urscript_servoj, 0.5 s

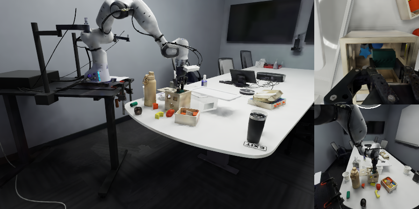R joints -34 45 24 -104 -29 143 -134, 626 -123 153, 0 -1 -100, -64 -77 1, 40. Camera 612 -1441 490, -11 94 -32, 99 11 0
servoj([-0.5917, 0.7829, 0.4149, -1.8143, -0.5081, 2.4923, -2.3386])
rq_move(139)

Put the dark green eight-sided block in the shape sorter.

servoj([-0.5584, 0.9304, 0.3825, -1.6851, -0.5204, 2.5171, -2.3462])
rq_move(254)
